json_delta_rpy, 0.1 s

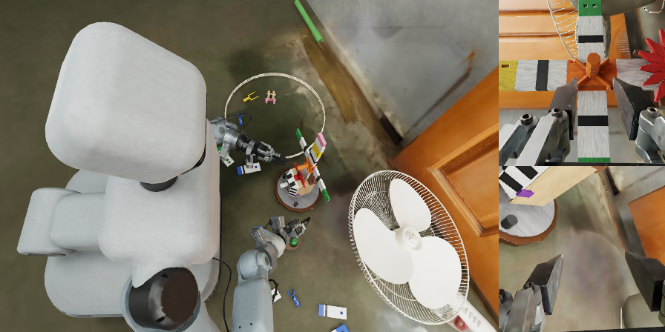R 371 27 200, 68 57 -46, 60 -8 80, 57. L 304 226 312, 90 -44 0, 0 0 -100, 31. Camera 159 -190 1290, 1 38 -93, 100 -3 0

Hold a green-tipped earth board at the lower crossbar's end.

{"right": {"position": {"x": -12.7, "y": -15.7, "z": -16.6}, "rotation": {"roll": -2.1, "pitch": 4.1, "yaw": -2.0}, "grip": 0.58}, "left": {"grip": 0.32}}
